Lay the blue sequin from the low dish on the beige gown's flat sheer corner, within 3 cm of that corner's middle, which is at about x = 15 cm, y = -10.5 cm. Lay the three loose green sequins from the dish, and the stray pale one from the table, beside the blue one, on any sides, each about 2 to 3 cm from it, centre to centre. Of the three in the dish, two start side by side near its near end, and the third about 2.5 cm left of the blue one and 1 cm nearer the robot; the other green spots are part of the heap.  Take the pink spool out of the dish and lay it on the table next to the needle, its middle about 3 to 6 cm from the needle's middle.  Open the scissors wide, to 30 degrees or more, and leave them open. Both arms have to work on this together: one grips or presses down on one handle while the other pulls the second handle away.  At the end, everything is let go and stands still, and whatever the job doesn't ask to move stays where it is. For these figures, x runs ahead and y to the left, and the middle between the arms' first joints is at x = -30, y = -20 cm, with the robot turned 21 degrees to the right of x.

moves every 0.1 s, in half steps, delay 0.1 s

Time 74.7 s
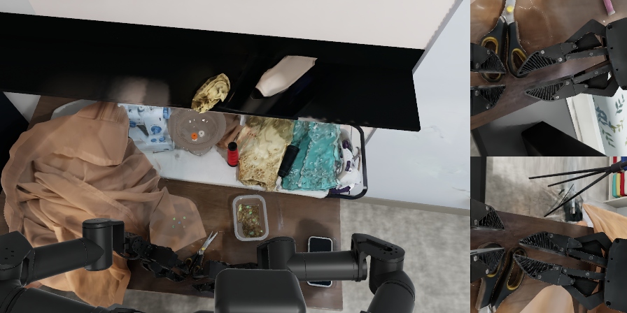C563 R472816300429571501502500600024e597743291 L463816303555580477460501408018e380704279

R514502503500490500500 L473504516500526504500
R514502503500490500500 L475504516500526504500
R512502503500490498500 L477504516500526502500
R510502503 L483504511500518502500
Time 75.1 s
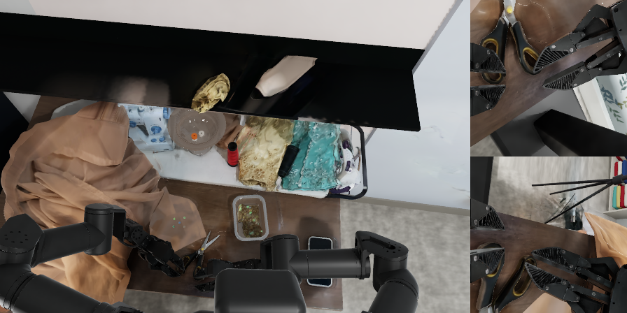C563 R473816300429570496494500600024e598741292 L459816306550580468444501417018e384703287

R508502503502496500500 L483504509500514504500
R508502501500494500500 L483502507498516504500
R510502503 L485502509500516502500
R508502503500496498500 L487504509500512502500
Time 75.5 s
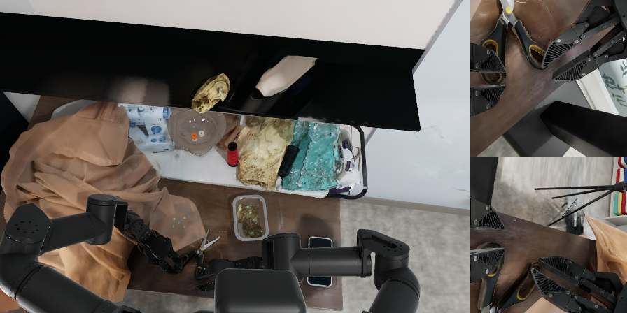C563 R474816300429570493490500600024e599740293 L457816308546581463436501423018e387702292

R508502503 L487502509500512502500
R508502503502496500500 L487502511500514504500
R508502503500494500500 L487502509500512504500
R508502501 L492502505500508502500
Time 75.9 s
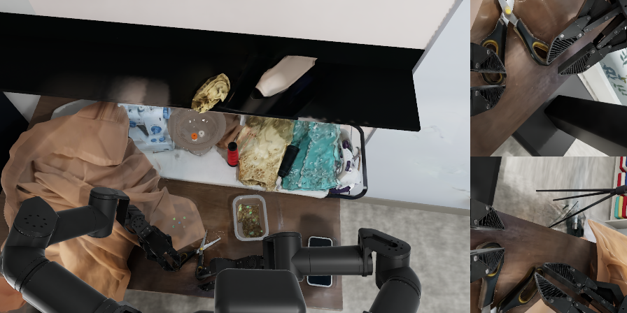C563 R475816300429570491487500599024e599739293 L455816309543581459430501429018e390703296

R506502502 L494502502
R504502500 L494502500
L494502500
L494502500
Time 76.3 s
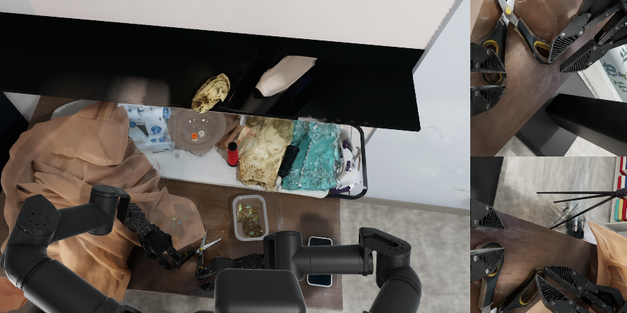C563 R476816300430570490486500599024e600738293 L455816310542581459429502430018e390703297

L496502500
L496502498
L496502498
L496502498
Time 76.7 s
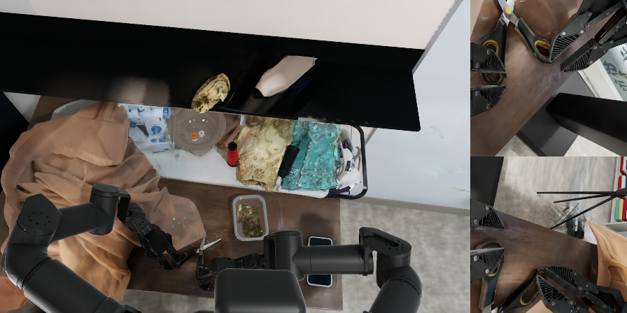C563 R476816300430570490486500599024e600738293 L455816310542581458428501430018e391703297

L496502498
L496502498
L496502498
L496502498
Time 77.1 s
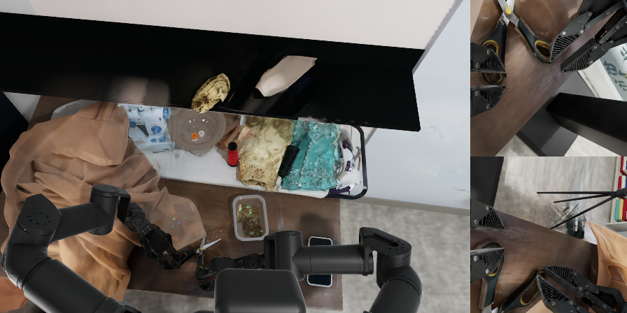C563 R476816300430570490486500599024e600738293 L455816310542581458428501430018e391703297

L496502498
L496502498
L496502498
L496502498
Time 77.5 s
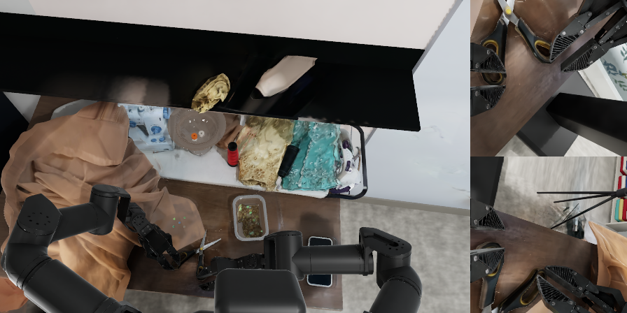C563 R476816300430570490486500599024e600738293 L455816310542581458428501430018e391703297

L496502498
L496502498
L496502498
L496502498
